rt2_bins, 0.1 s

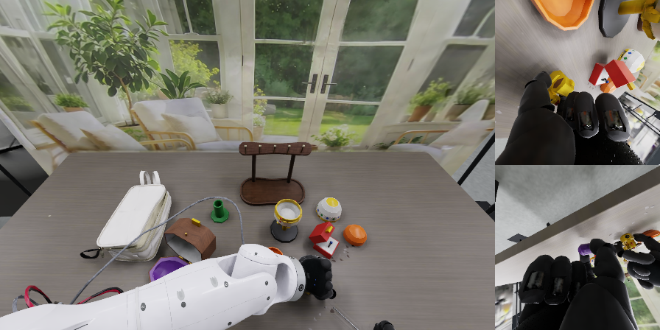R 248 -269 35, 55 48 -69, -66 75 -1, 14, tips -12 -138 203, -2 -153 194, -10 -118 108, 4 -115 107, 15 -113 96. L 362 -162 17, 14 3 -99, 22 -97 0, 27, tips -15 138 198, -4 162 186, -8 128 111, 4 125 96, 20 119 86. Camera 167 -8 616, 73 1 -68, 2 -100 0

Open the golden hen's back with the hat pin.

0 128 128 128 128 128 128 255 128 128 128 128 128 128 128 128 128 128 128 128 128 128 128 128 128 128 128 128 141 255 128 128 128 128 128 128 128 128 128 128 128 128 128 128 128
